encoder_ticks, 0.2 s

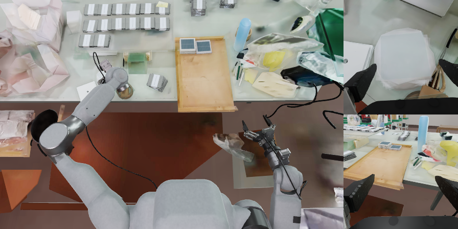R joints -100 61 72 133 39 -31 -25, 425 -331 166, 93 25 -29, 26 -96 2, 100. L joints -27 -47 69 -73 -140 12 -67, 700 386 61, 45 35 -82, 61 -79 0, 100. Camera 64 29 1182, 35 1 -94, 1 -100 -1
913,2748,2865,3558,2497,1690,1765,100,1744,1518,2830,1213,456,2180,1290,100

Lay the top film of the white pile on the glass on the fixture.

913,2748,2865,3558,2497,1690,1765,100,1745,1509,2829,1259,456,2203,1312,100
